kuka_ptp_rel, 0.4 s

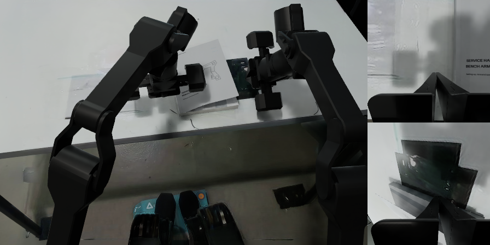R joints 10 133 131 -56 -14 86, 554 -108 47, 45 33 -83, -82 -21 -53, 0. L joints -21 130 132 -76 -10 -35, 476 105 47, 31 8 -95, 27 -96 1, 0. Camera -13 18 622, 58 4 -81, 9 -100 2

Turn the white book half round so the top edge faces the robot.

R: PTP_REL {A1 0.43, A2 0.94, A3 1.03, A4 -0.85, A5 0.09, A6 0.27}
L: PTP_REL {A1 0.13, A2 1.51, A3 1.16, A4 -0.46, A5 0.62, A6 -0.06}
